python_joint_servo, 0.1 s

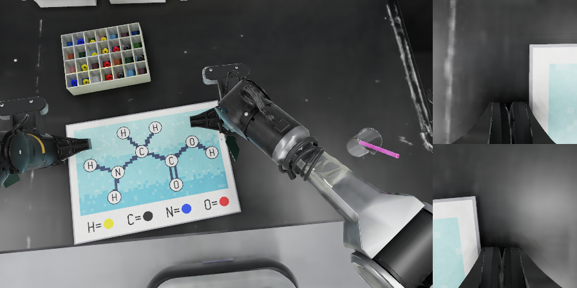R joints 35 138 -111 -9 59 37, 438 -24 16, 26 -3 -96, 6 -100 4, 0. L joints 2 113 -65 5 34 -7, 398 326 15, 26 6 -96, 9 -100 -4, 0. Camera 218 48 632, 27 -6 -96, -9 -100 4
right.servo_j([0.620, 2.404, -1.942, -0.156, 1.035, 0.647])
right.gripper.move(0.000)
left.servo_j([0.041, 1.981, -1.143, 0.093, 0.601, -0.117])
left.gripper.move(0.000)

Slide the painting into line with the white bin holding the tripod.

right.servo_j([0.597, 2.331, -1.834, -0.120, 0.964, 0.614])
left.servo_j([-0.071, 1.984, -1.197, 0.063, 0.646, -0.193])
